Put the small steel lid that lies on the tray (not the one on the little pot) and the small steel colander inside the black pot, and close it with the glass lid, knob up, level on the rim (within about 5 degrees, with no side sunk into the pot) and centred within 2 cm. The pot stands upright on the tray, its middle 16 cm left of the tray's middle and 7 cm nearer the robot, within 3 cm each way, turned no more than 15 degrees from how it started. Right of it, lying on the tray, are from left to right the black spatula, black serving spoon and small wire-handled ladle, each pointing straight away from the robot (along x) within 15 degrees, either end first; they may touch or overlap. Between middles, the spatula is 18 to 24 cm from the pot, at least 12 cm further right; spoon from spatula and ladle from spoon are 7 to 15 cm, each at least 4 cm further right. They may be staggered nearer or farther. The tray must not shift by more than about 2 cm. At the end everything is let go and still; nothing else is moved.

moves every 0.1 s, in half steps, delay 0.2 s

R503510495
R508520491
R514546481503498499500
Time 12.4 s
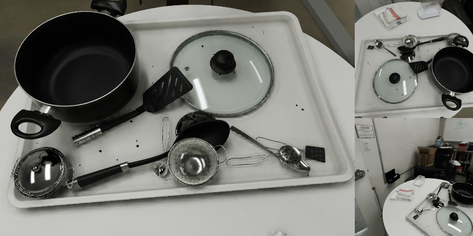C563 R497534394502570428400501498074

R523576474
R522580479509498501500
R523592474510498499500
R521590469507500500500
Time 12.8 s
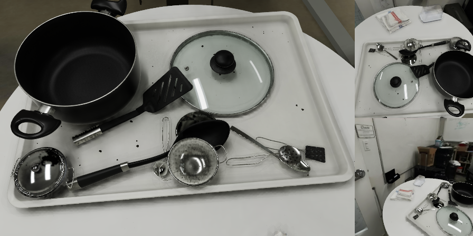C563 R500540391503569428400501496074

R524592465
R529600464507500500500
R529600464
R527594463504500500500
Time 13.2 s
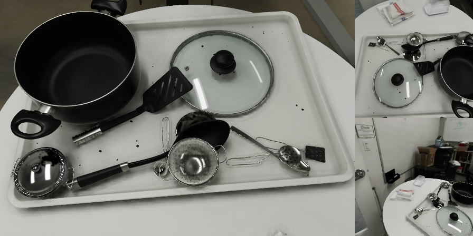C563 R504553385505571430400501494074

R526596465
R526596465503498499500
R525596466
R526598469504498500500
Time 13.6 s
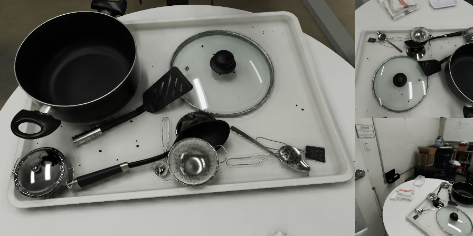C563 R508565379506572431400501492074

R528598470
R529596471504500500500
R528598473505500499500
R526600473505500499500
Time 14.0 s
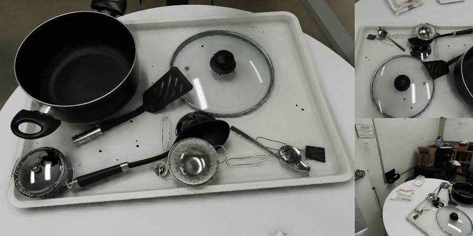C563 R512578374507573432400501490074

R527594472
R530590467503498499500
R531582460
R530574458
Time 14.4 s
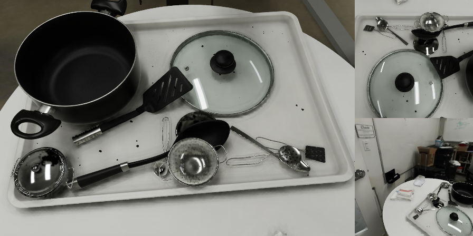C563 R516593370508576435401501489074

R520554470498500499500
R518550478
R516546482
R517548484502500501500
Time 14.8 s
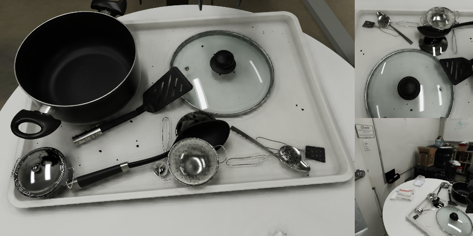C563 R519600366509575435401501488074

R514550492
R511548497
R508542498
R507540500
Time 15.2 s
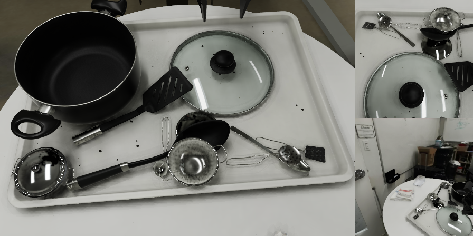C563 R521604363510575434401501487074

R509538501
R508540502
R508540502506500501500
R506536506506500501500
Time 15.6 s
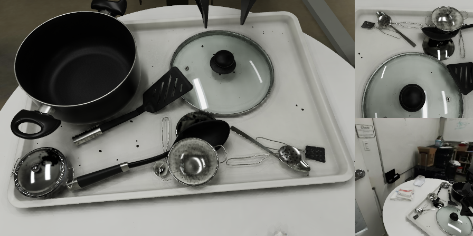C563 R522606361510574434401501487074

R505530508506500501500
R503526511
R503526511
R503528511506500501500
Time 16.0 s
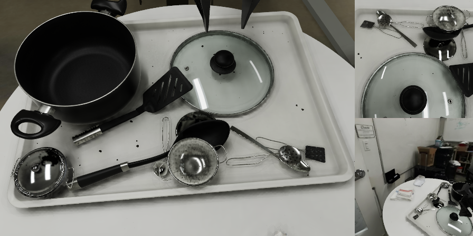C563 R522607360510574434401501487074

R503528511506500501500
R503524511
R501516510
R500506504
hold
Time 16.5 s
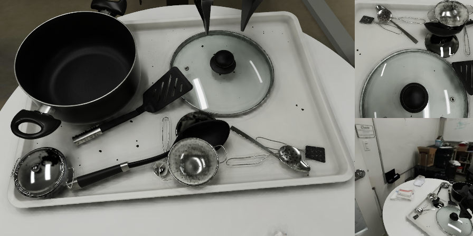C563 R523611361510576436401501486074

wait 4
R500508496501498498500
R503514488501496498500
R508528472500490500500
R513536456500484500500
R513542452498482499500
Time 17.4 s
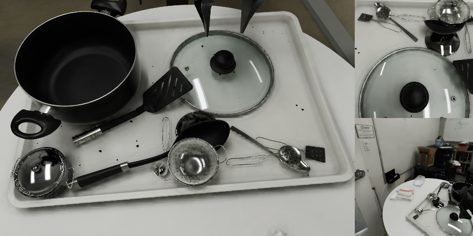C563 R523613360509577436401501487074

R514544454498480499500
R514540469500484500500
R514534478498488499500
R521520489498492499500
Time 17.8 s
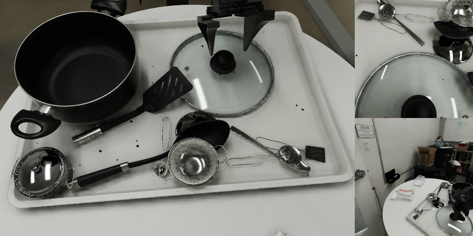C563 R526622354513577438402501480074

R531508495498494499500
R540498496496494500500
R549496500497494498500
R558498505498494496500
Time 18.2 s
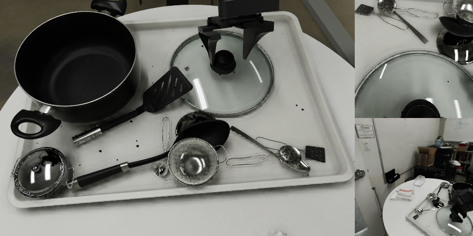C563 R526624353512577438402499480074

R561498507499496495500
R559498508499496495500
R556500508500498493500
R553500509501498494500
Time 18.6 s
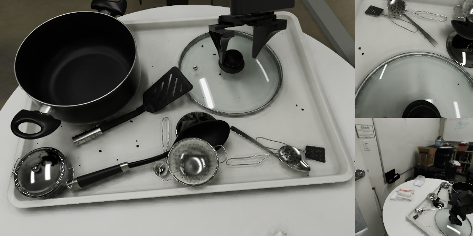C563 R533624354512576437402498478074

R553502509501498494500
R543490510501498494500
R531480510503496495500
R510464503503500495500
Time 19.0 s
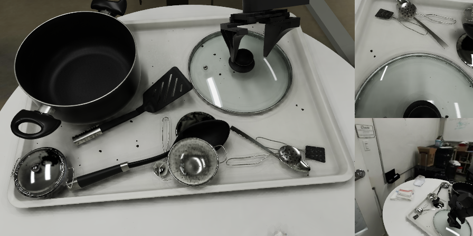C563 R539623354513575436402498478074

R493448496500502496500
R469440479494512494460
R447434461485520493460
R451438461484520495465
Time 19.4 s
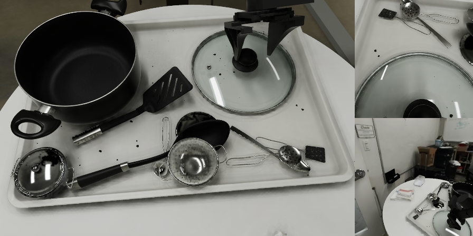C563 R539622355512576436402498480060

R444442450479524496483
R435436434472530497484
R433434429469530497484
R424430416462536498490
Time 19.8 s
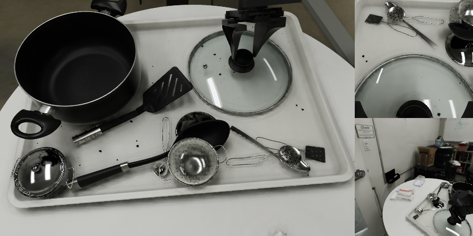C563 R533621353508575435401500488042

R427426409459534498490
R439426409457532497490
R458432418460524497490
R469436420463518496490
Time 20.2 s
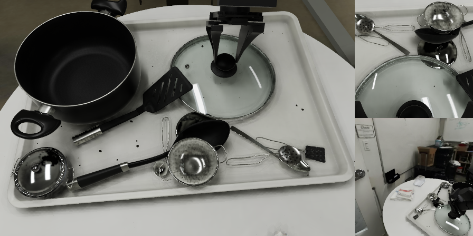C563 R521619348495571430400498504042

R473440421464514497490
R473440421466512498490
R469442420466512498490
R467442424468514499490
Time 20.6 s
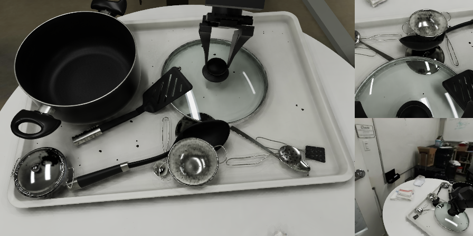C563 R518620345492568427400499510042

R467444428471512498490
R469448432472512499490
R470450435472510499490
R469454436474508501490
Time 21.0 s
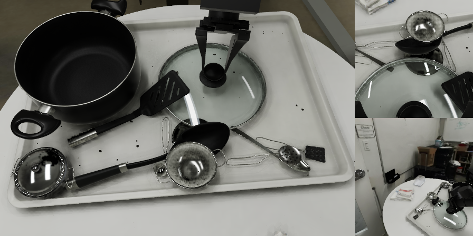C563 R516619342491566426401499512042

R473454441474508501490
R474454447477508500490
R478454451477506500490
R480454453478506501490
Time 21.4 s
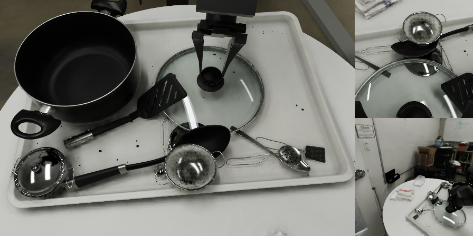C563 R515619340490565424401500513042

R479454454478506501490
R480454453478506501490
R482454456478506501490
R487456459481504500490
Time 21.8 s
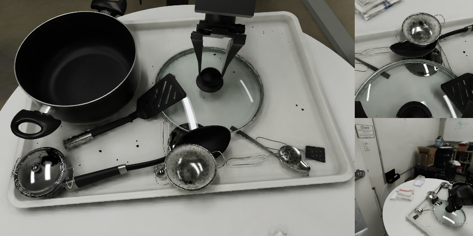C563 R514619339489564424401500514042

R496456465481502500490
R506456466484500500490
R512460470484498500490
R513464475487498499490
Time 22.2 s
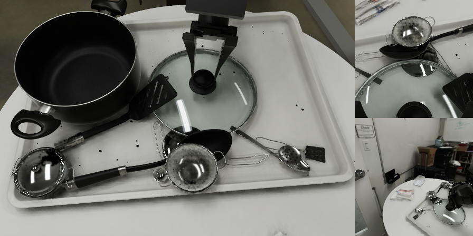C563 R511619337486562423401500517042

R511470481489498498490
R508476486494498499490
R508480491
R506484494
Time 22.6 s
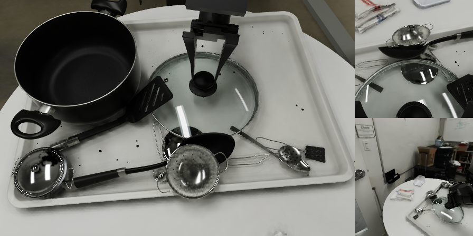C563 R511616335486559420401500517042

R508486495
R507488497
R505488499
R505490499
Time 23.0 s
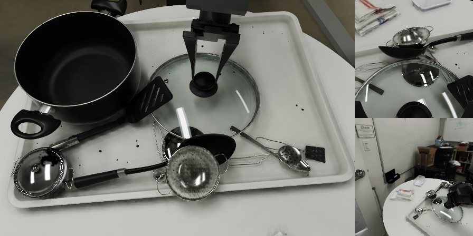C563 R511616334486558420401500517042

R504490500
R504490500
R503492499
R503494499
hold
R500504504
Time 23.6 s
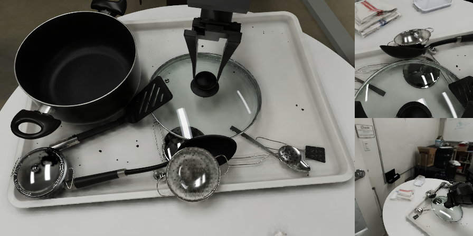C563 R512614333487557419401501517042

R500506504
R500506504
R500506504
R500506504
R500506504
R500506504
R498506503
R498506503
R498506503
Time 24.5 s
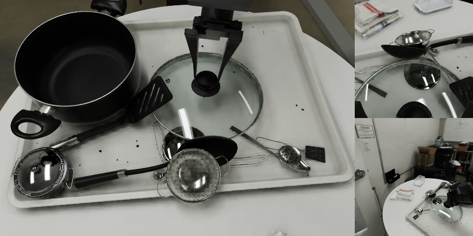C563 R512614334487557419401501516042

R498504503503500499490
R497504505504500500490
R497506505505500499490
R498506508507502500490
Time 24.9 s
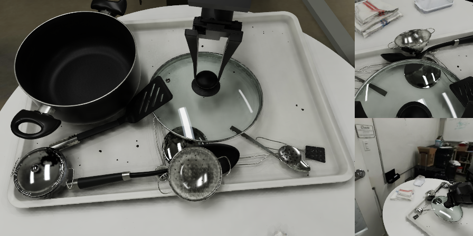C563 R512614334488558420401501516042

R498506508508502498490
R499508509510502499490
R497508510510502499490
R498508511510502499490
